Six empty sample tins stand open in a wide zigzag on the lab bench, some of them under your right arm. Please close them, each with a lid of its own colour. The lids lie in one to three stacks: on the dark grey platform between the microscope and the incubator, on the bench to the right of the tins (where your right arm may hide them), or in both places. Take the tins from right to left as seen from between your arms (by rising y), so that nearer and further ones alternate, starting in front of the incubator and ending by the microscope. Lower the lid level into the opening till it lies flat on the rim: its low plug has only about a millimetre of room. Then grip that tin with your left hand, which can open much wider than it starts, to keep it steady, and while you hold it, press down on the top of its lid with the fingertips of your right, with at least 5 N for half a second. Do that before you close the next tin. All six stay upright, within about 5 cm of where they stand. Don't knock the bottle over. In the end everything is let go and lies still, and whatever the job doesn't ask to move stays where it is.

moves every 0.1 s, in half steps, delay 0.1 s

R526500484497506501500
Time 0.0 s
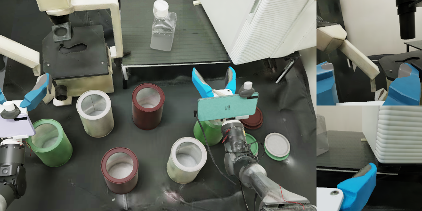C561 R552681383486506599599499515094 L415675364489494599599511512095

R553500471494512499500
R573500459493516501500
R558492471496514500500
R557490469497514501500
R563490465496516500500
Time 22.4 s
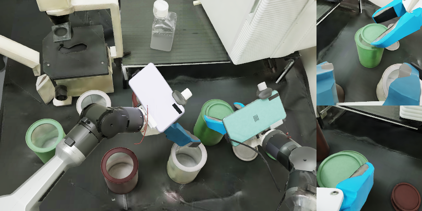C561 R557689350463559572588499547083 L529682338568565534546499411095

R507510504
R508510502
R508510502
R506508501
R504506500
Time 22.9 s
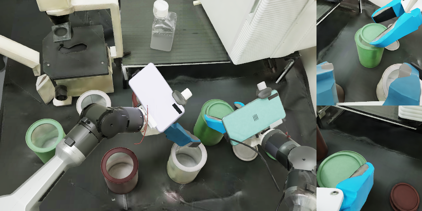C561 R557689350464559572589498546083 L529682338568565534546499411095

R500504500499500502504
R500502500499500502490
R500502500500500500493
R500500500500500500494
R500500500500500500493
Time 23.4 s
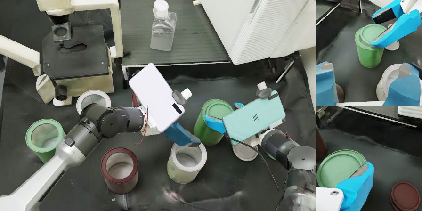C561 R557690350464560572589499545083 L529682338568565534546499411095

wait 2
R496502507
R492506516500498500490
R493510519
R493510517
R499502511504498497504
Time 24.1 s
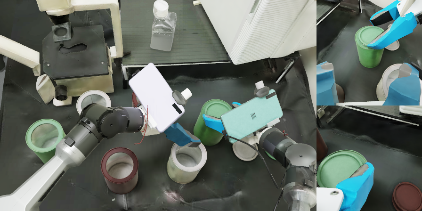C561 R556692352463560571589501545083 L529682338568565534546499411095

R499500506503498499490
R499502502501498498493
R500502500501498498494
R500502500501498498511
R500502500501498498511
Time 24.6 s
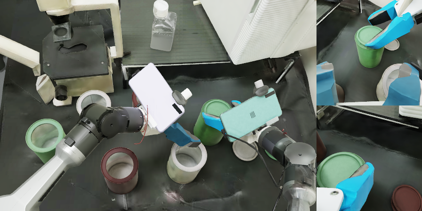C561 R556692353463559572589499546085 L529682338568565534546499411095

R498502499500498500507
hold
hold
hold
hold
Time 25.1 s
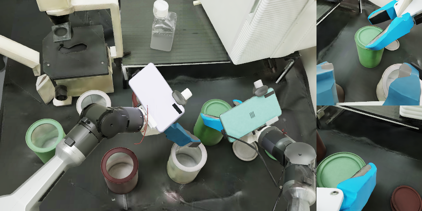C561 R556692353463559572589499546093 L529682338568565534546499411095

hold
R502488496
R504476493
R512474490496504498460
R520470488496506498460
R516474490499506497460 L523508516
R506480492501502498460 L545518535
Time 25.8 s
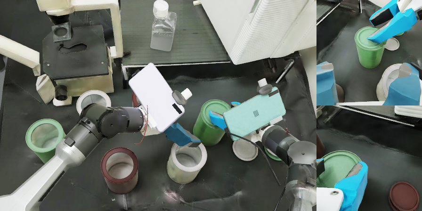C561 R559690352465561571590500544052 L529682338568565534546499411095

R499484497501500498460 L557522543
R498484499501500498472 L565532540
R498484499503500499491 L566538537498504504500
R498484499 L563536531
R496486498 L562544519499504502500
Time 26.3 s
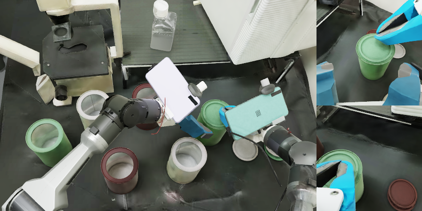C561 R560689352466561571590500543000 L540688347569565534545499411095

R498490499 L564552511499506502500
R498494499 L563550505
L555542506
L546534506502504501500
L537522510
